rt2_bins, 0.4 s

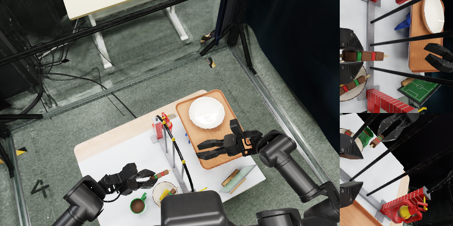R 382 -109 190, 5 89 -45, 84 -28 -46, 44. L 292 107 175, 23 -67 -71, -95 -32 0, 21. Camera 17 39 1359, 44 -3 -90, -11 -99 -2

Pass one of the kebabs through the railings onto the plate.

0 116 144 132 121 95 175 150 128 128 128 128 128 128 255
